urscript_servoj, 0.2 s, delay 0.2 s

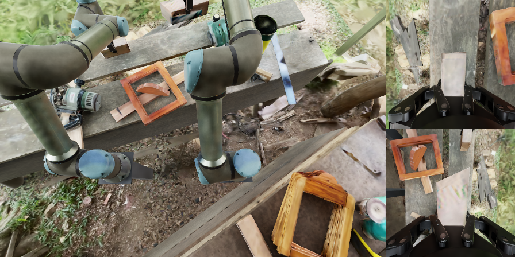R joints 99 -50 42 -82 -90 80, 728 -55 288, 1 0 -100, 94 33 0, 66. L joints 83 -58 87 -120 -90 -114, 676 364 73, 0 0 -100, -95 -32 0, 55. Camera -75 -76 984, 28 -1 -96, -1 -100 1
servoj([1.7230, -0.8798, 0.7310, -1.4256, -1.5771, 1.4031]) # right
rq_move(63) # right
servoj([1.4568, -1.0193, 1.5270, -2.0916, -1.5717, -1.9947]) # left
rq_move(94) # left

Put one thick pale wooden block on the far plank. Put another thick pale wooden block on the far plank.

servoj([1.7369, -0.8489, 0.7239, -1.4473, -1.5784, 1.4169]) # right
rq_move(180) # right
rq_move(211) # left
